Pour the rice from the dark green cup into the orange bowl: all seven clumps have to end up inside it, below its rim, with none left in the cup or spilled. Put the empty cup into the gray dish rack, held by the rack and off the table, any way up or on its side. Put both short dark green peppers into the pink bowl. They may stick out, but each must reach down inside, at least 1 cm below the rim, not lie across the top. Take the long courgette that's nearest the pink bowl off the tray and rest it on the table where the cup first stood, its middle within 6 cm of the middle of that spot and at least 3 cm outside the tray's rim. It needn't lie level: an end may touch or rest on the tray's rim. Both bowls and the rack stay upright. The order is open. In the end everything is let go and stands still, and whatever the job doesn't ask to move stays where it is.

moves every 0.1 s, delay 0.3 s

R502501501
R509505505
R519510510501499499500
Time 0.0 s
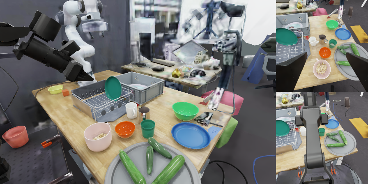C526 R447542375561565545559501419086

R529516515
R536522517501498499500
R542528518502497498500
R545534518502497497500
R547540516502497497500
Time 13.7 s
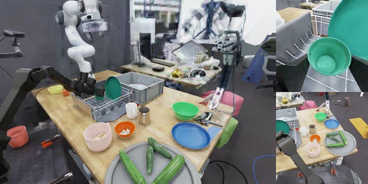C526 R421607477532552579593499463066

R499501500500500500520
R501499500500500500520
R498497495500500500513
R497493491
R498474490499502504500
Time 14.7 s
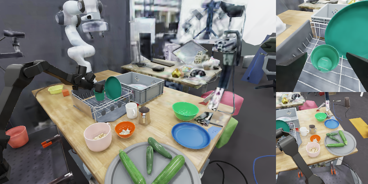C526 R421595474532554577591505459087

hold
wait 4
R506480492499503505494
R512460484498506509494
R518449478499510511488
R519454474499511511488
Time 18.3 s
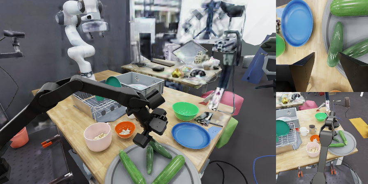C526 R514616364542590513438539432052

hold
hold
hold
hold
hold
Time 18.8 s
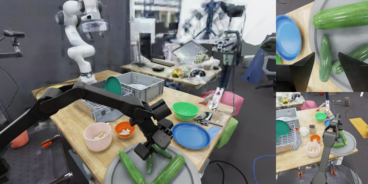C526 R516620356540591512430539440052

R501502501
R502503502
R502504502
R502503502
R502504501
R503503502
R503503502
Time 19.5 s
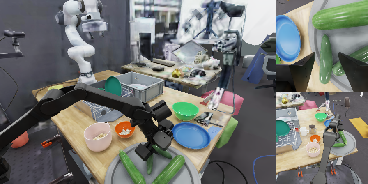C526 R517621356540591512430539440052

R502503501
R501504501
R502505502500499501500
R503504501
R503503502
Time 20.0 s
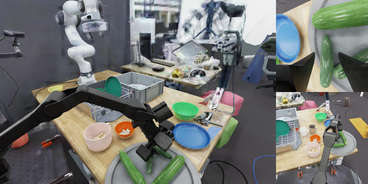C526 R518623357540591512430539440052

R502504502
R503503502
R503503502
R502503501501500500500
R502504501
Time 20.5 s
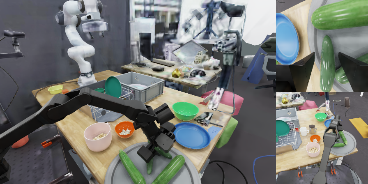C526 R519625357540591512430538440052

R502504501
R502504501
R502503501
R503503501
R503503502
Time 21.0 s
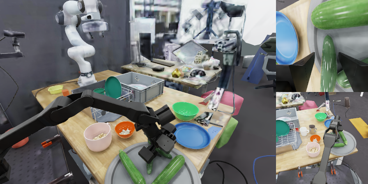C526 R520627358540591513430539440052

R501502501
hold
hold
hold
hold
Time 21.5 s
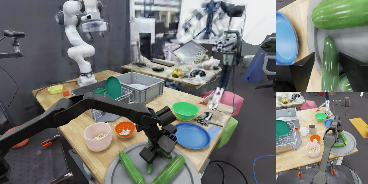C526 R521628359540591513430539440052

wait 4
R500500500500500501494
R500500500500500501494
R500499500500500500488
R500499501500500499488
R500499500500500500488
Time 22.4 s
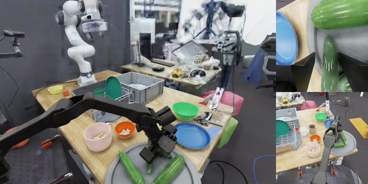C526 R521628358539591513430538440046

R500499500500500500488
R500493501501500500494
R500489500500500500488
R487473504499497498488
R473461508499493497494
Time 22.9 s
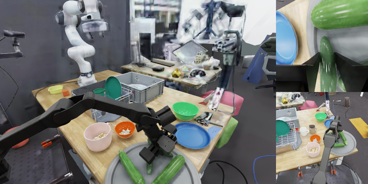C526 R520628359539591513430538440029

R463459513498488494488
R460463514497486492494
R461469513496484491494
R462472512495483491494
R466474511495483490504
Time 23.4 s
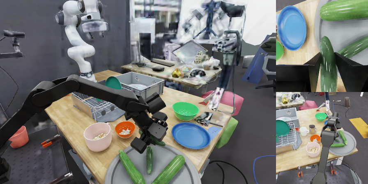C526 R510613362542589516439541432025

R468477510495484490500
R471479510495484489500
R472479509495484489500
R473481509495485489500
R474481508495485489500
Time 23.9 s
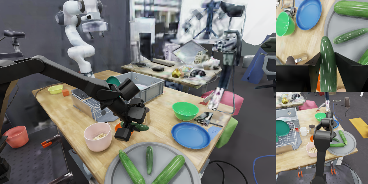C526 R493599367551583523468543415025

R476482508494485488500
R476483508494485488500
R477484508494485488500
R478485508494486488500
R479485507494486487500
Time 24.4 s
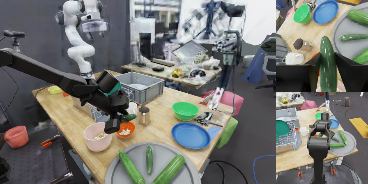C526 R480589372559574531501538408025

R479485507494486487500
R479485507494486487500
R479486507494487487500
R480486506494487486500
R480486507493487486500
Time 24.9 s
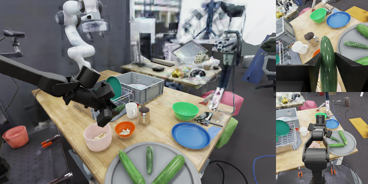C526 R470582375565565540531526408025

R488492504496492491500
R496497501499498497500
hold
hold
hold
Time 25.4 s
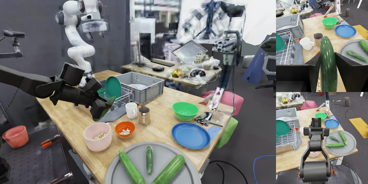C526 R462576378568555548552510415025

hold
R500502501
R500510504499499499500
R498522508499497499500
R496532509499496499500
R493538510499496499500
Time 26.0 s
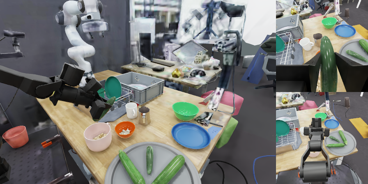C526 R462576378568555548551510415025

R489543509498496499500
R485543507498495498500
R481542505498495498500
R480538503498495498500
R479533501498496499500
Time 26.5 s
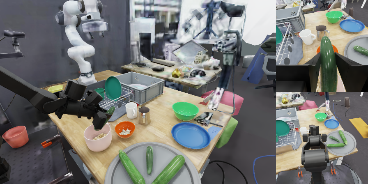C526 R458593383566555551557508418025

R481525498499497499500
R485518498499497499500
R491511498
R495505499
hold
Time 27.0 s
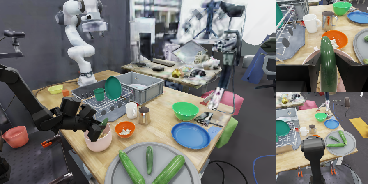C526 R449609383564554554563504422025

hold
hold
hold
R500500500500500500533
R500500500500500500533
R500500500500500500522
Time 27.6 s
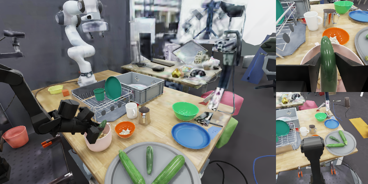C526 R447611383563554555564503423025

hold
R497497497
R494494494
R494490495501504507500
R496488496501508513500
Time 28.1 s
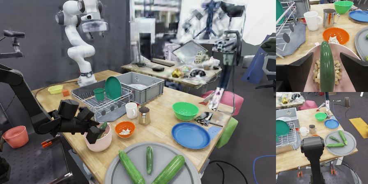C526 R447610383563554555564503423059

R498486498501511516500
R498485498501511515500
R499484499501512515500
R499484499500513515500
R499483499500513514500
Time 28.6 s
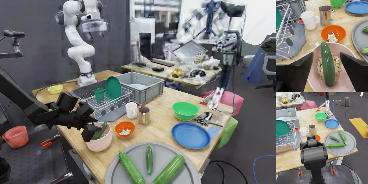C526 R445605381560564549554514417058

R499484499500514514500
R500491499500508508500
R500496500500503502500
hold
hold
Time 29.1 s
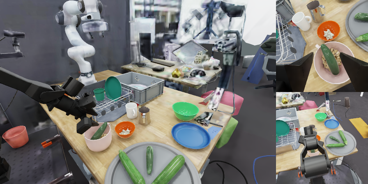C526 R444598380552577536529523407058

hold
hold
R504500498500502501500
R511504495499508505500
R523507489499517509500
R533511483499526513500
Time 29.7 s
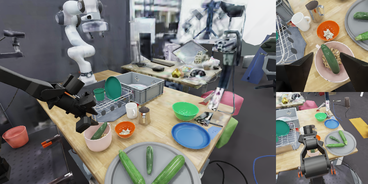C526 R444597380552578535528523407058

R540516476498532515500
R543519470497537515500
R542522464497539515500
R540523459497540514500
R534525457496539512500
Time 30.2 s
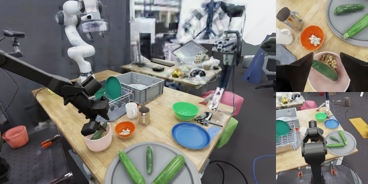C526 R458602372546588513486522403058

R528524459495536510500
R521521464495530508500
R515516471496523506500
R509509482498514503500
R503503492499506501500
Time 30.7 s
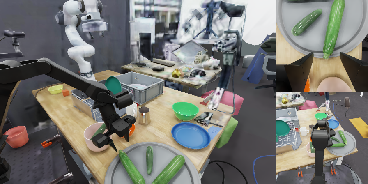C526 R475614353525595482426506433058

hold
hold
hold
hold
R501511500501499501500
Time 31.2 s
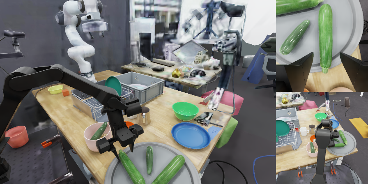C526 R478618347517595475416501446058

R502531499502499502500
R501537498502499502500
R500521499
R500505499
hold
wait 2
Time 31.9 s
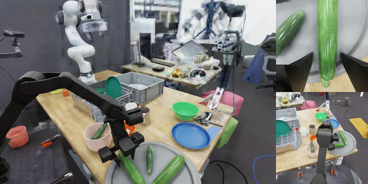C526 R478628346515596477416500446058

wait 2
R500501500500500500494
R500500500500500500494
R500499501501500500488
R500500500500500500488
R500500500500500500488
R500499500500500500488
R500494500500500500494
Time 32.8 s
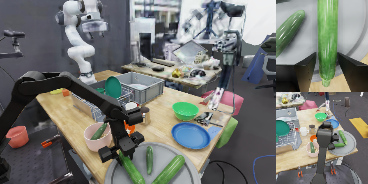C526 R478628346515596478416501445041

R500489500500500500488
R500473500501492501488
R500461499501484502494
R500455500501480502488
R499456500501480502494
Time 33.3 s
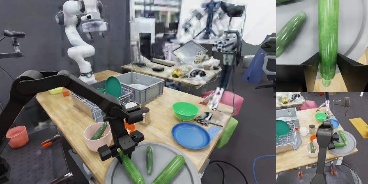C526 R478625346515596478417500444031

R499456500501480501494
R499456501501479501494
R499474500500487500504
R500491500500496500500
hold
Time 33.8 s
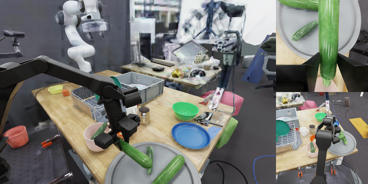C526 R478603346518597486440499420030

hold
hold
hold
R502501502500498500500
R509505509500493500500
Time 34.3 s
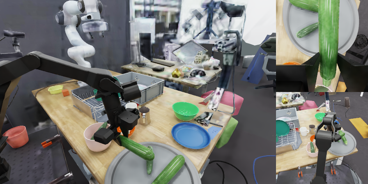C526 R478599346519597488446499416030

R517511519500485500500
R524517529501478500500
R528522537501473500500
R530526542500469499500
R529530545499466498500
R526533546499466498500
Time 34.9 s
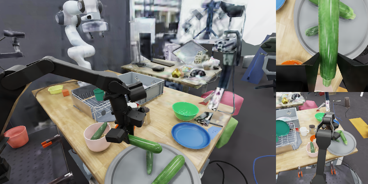C526 R486604354521598493466500406030

R521533545500467497500
R516531541500470497500
R512528534500475497500
R508522526499481497500
R504513516500488498500
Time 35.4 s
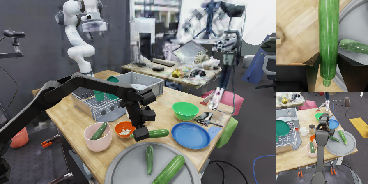C526 R498620376523597506522500402030

R502505506500495499500
R501501501
hold
hold
hold
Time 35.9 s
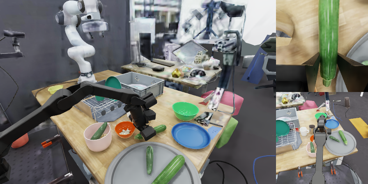C526 R501628385524596512545499411030

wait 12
R500500500500500500520
R500500500500500500520
R500499500500500500512
hold
R499494499
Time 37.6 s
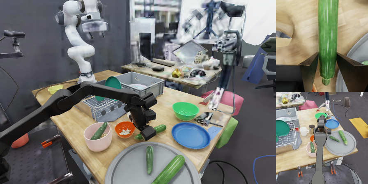C526 R501628385524596512545499411045

R497489498
R496483495497492499500
R496481493494484499500
R497480487493480499500
R498480484493481499500
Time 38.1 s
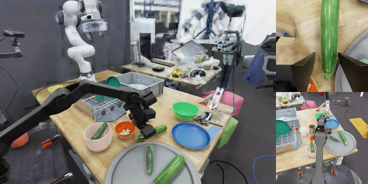C526 R500625385524596512546499411050

R500481481493481499500
R501482480492481499500
R501482479492481499500
R502482478493480499500
R502484478493480499500
